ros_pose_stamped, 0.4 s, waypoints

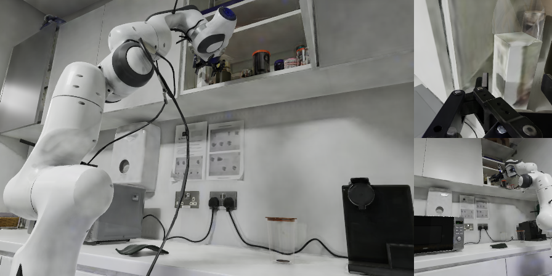R 623 48 748, 70 69 -17, 70 -72 -1, 68. Camera -355 -561 130, 83 49 27, 50 -86 4
pose: {position: {x: 0.6233, y: 0.0479, z: 0.7475}, orientation: {x: -0.711, y: -0.284, z: -0.594, w: 0.246}}
gripper: {position: 0.0676}

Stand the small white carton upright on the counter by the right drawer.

pose: {position: {x: 0.6481, y: 0.0705, z: 0.7517}, orientation: {x: -0.710, y: -0.282, z: -0.599, w: 0.242}}
gripper: {position: 0.0675}
